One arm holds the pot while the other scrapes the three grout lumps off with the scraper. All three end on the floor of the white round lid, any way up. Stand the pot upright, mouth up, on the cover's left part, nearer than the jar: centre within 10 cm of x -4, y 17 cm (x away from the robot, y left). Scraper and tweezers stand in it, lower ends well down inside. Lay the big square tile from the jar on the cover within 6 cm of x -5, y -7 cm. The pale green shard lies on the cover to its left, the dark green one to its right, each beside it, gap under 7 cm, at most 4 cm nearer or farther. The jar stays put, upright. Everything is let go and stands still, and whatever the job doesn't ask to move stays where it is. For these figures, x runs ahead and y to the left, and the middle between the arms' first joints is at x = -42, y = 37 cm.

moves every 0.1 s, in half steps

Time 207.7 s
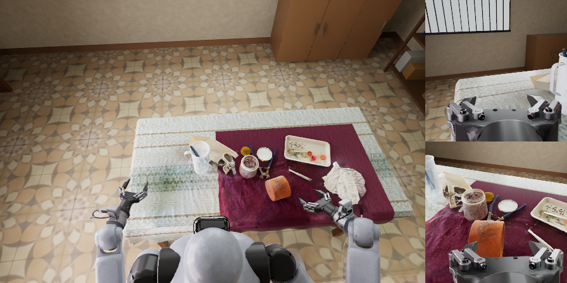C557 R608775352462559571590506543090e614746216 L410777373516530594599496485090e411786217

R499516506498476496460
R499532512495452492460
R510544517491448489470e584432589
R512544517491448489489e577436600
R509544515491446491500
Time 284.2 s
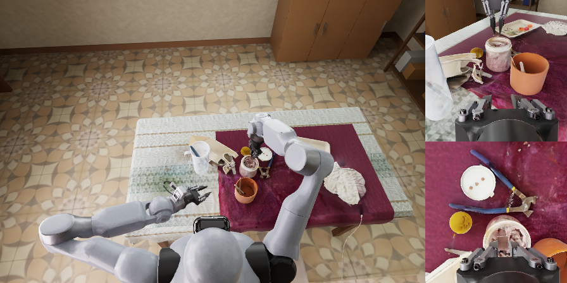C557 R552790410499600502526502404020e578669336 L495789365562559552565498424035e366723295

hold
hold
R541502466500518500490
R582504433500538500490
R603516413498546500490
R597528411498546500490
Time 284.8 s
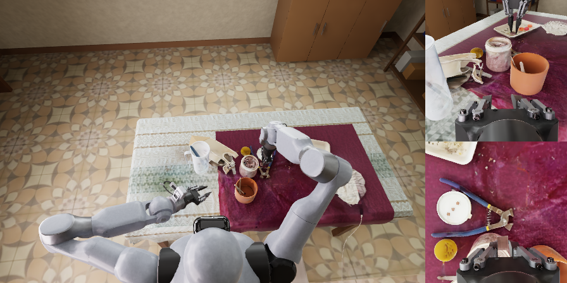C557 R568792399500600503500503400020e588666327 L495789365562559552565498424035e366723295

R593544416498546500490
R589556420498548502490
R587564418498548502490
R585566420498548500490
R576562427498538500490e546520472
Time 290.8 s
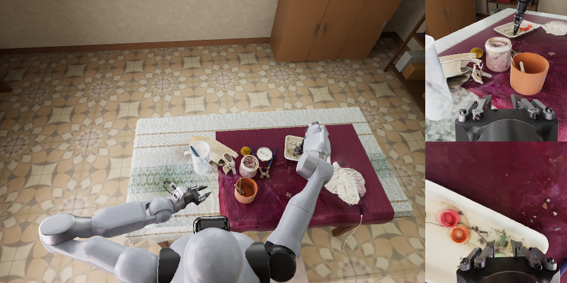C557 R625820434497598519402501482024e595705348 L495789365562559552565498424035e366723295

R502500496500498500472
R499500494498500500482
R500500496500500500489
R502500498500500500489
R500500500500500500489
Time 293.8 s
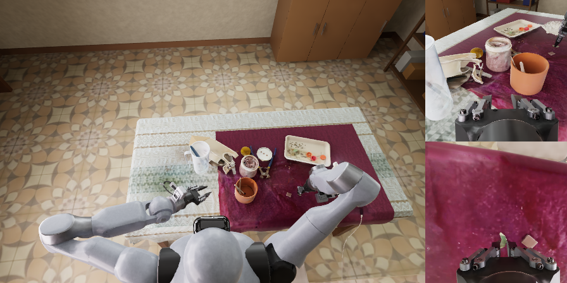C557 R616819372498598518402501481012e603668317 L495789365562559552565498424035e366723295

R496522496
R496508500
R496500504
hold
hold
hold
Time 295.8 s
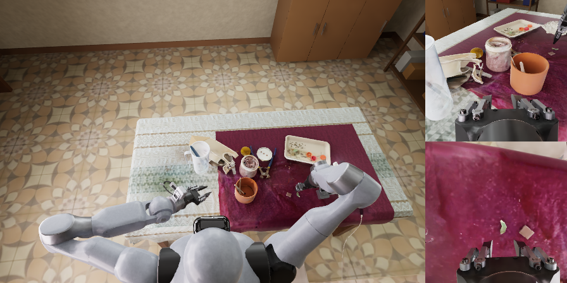C557 R616811377496598519402500481039e601666315 L495789365562559552565498424035e366723295

R520460609510498501500
R521468623512496501500
R521478629512496501500
R523486628510498503500
R523494628510498503500
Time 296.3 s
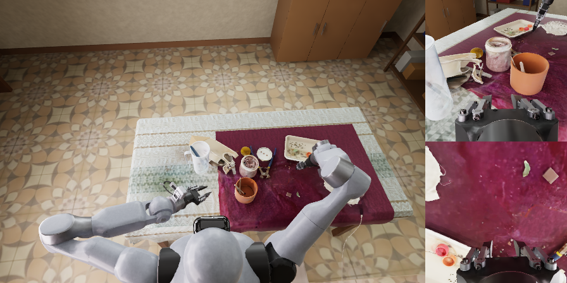C557 R620805407493596528402499478039e601674325 L495789365562559552565498424035e366723295

R526500632512498501500
R523508622510498501500e503574558
R522514615508500501500e499580558
R523518602
R520522593
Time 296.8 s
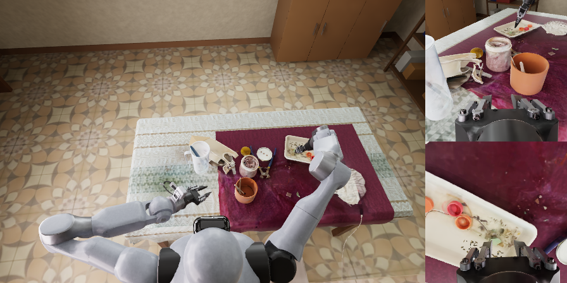C557 R624809435491594534403498477039e600692339 L495789365562559552565498424035e366723295

R511510557
R506500522
R502496504
hold
hold
R498506504498524500495
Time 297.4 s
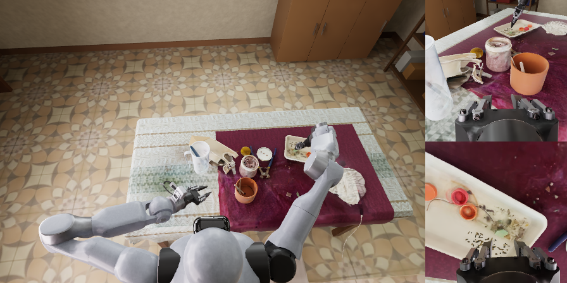C557 R626810440493594535402500481039e598698343 L495789365562559552565498424035e366723295

R499512506496548500495
R488514503494554503500
R490514503494554503500
R492516503494556503500
R490518503494556503500e470510523
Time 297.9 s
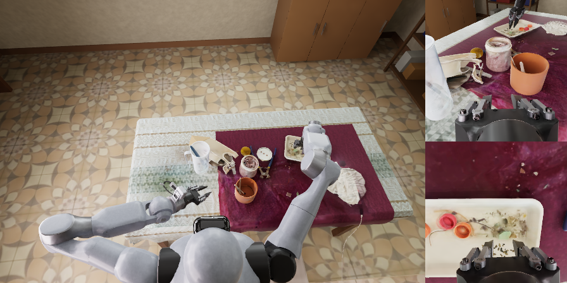C557 R626814441508595530406498533035e596699345 L495789365562559552565498424035e366723295

R494516505494554501500e466516525
R500514504494554499500
R500516504496556500500
R497514510496554500500
R497514508498536500500
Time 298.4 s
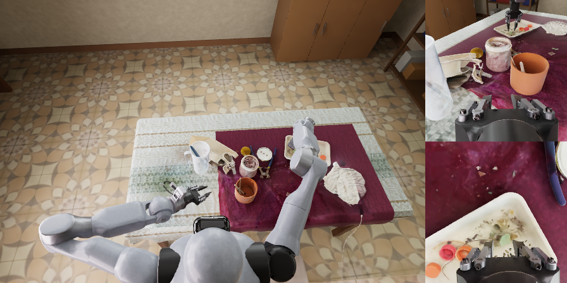C557 R626818441520596518433500574035e590705351 L495789365562559552565498424035e366723295

R499514510500520500500
R500514504500510500500e506524501
R498516504e508520499
R498510502
R500508498
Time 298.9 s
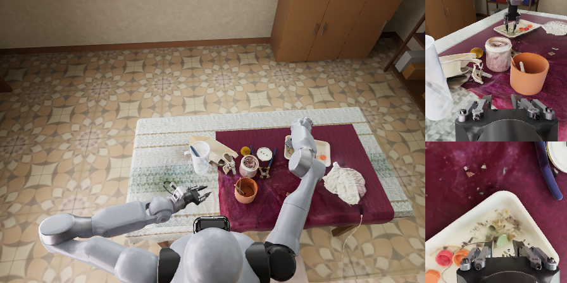C557 R626820443521596517438500578035e590709351 L495789365562559552565498424035e366723295

R500506498
R500506498
R500506496
R500506496
R500506496
R500506496
R497506494
R497506494
R497506494
R500506496
R500506496
R500502496498500500466
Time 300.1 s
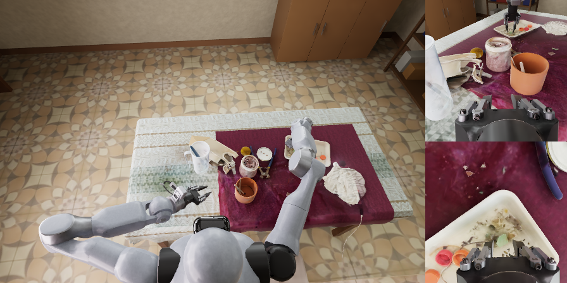C557 R626820443521596517438500578029e590710351 L495789365562559552565498424035e366723295

R500500496498500500466
R498500498500500500477
R498500498500500500479
R498500498500500500479
R500500500500500500479
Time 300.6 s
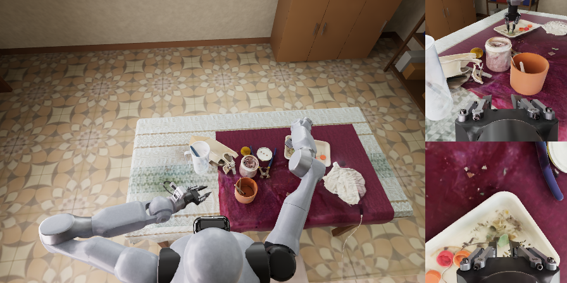C557 R626820442521596517438500579022e590709351 L495789365562559552565498424035e366723295

R500494500
R500486500
R500472500
R502462502
R502454504e515480487
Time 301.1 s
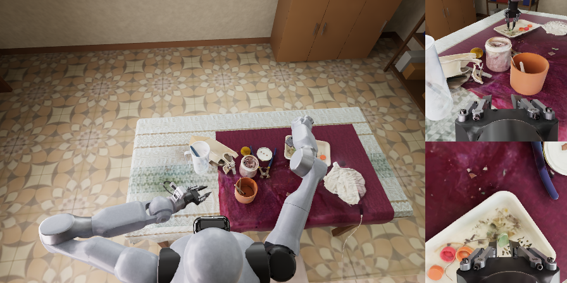C557 R626815442522596516438501578022e590706350 L495789365562559552565498424035e366723295

R502452502e517480486
R499468506
R498486504
R502496502
R502496502
R502494504
R502496502
R502496502
R502496502
R502494504
R502494504
R502496504
R502496504
R502496504
R500496502
hold
R478490456500484500490
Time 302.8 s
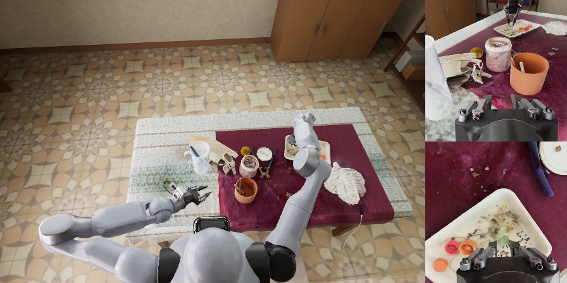C557 R625810441521596517436500577022e594702347 L495789365562559552565498424035e366723295

R458480411500466500490
R443482380498458502490
R437492375496458502490
R437500373496456502490e564444402
R437502379498454502490e566462402
